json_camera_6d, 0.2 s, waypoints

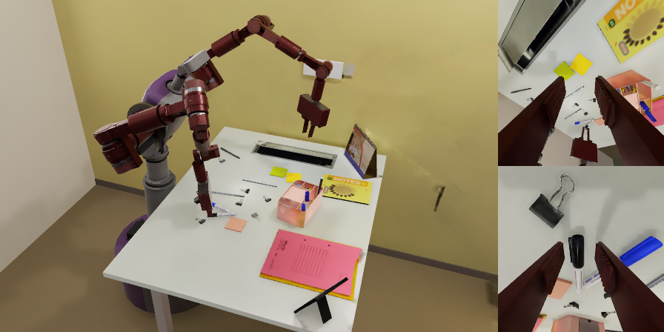R -171 199 1921, 14 81 57, -11 -56 82, 34. L 273 -156 2038, -13 81 57, 54 54 -65, 33. Camera 1279, 0 -83 -56
{"right": {"position": [-0.171, 0.199, 1.921], "rotation": [-0.984, 0.176, -0.017, -0.114, -0.560, 0.820], "gripper": 0.034}, "left": {"position": [0.273, -0.156, 2.038], "rotation": [0.834, -0.221, 0.505, 0.536, 0.539, -0.649], "gripper": 0.033}}

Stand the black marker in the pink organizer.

{"right": {"position": [-0.171, 0.207, 1.926], "rotation": [-0.984, 0.177, -0.026, -0.122, -0.559, 0.820], "gripper": 0.034}, "left": {"position": [0.272, -0.156, 2.038], "rotation": [0.835, -0.220, 0.505, 0.535, 0.540, -0.649], "gripper": 0.033}}
